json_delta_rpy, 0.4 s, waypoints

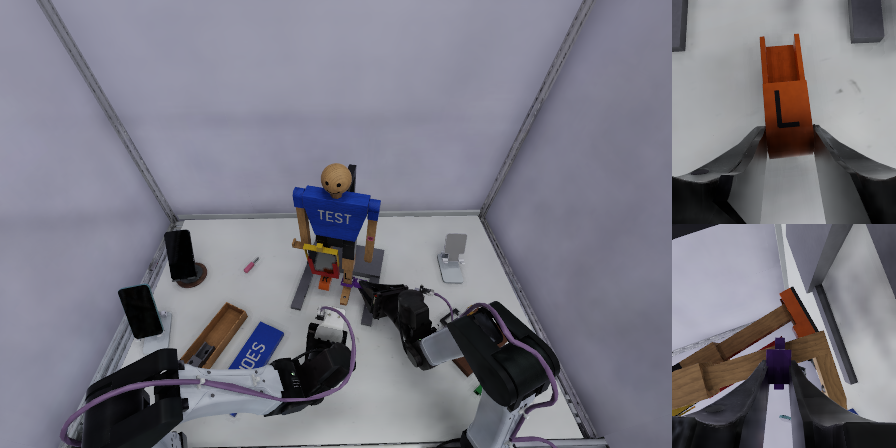R 393 -104 98, 89 36 -28, -33 10 -94, 15. L 248 -5 70, 85 -19 -48, -24 -97 -4, 32. Camera -79 -18 836, 69 -1 -72, -2 -100 0

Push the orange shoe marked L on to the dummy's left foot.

{"right": {"rotation": {"roll": 0.0, "pitch": 0.0, "yaw": 0.1}, "grip": 0.00}, "left": {"position": {"x": 5.7, "y": -11.4, "z": 9.9}, "rotation": {"roll": -2.9, "pitch": 0.1, "yaw": -0.8}, "grip": 0.00}}
